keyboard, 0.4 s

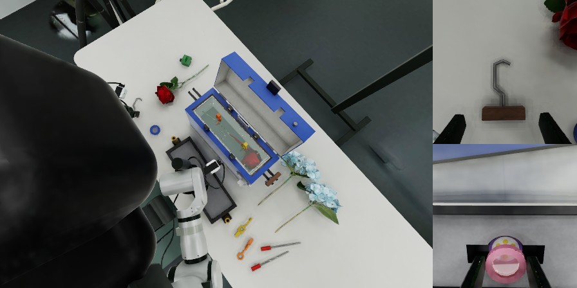R -72 842 39, 11 99 8, 57 0 -82, 45. L -397 841 340, 16 88 45, 94 0 -34, 82. Camera 894, 0 98 22, 100 0 0

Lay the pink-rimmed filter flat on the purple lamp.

R> d1 f13 w1 x10
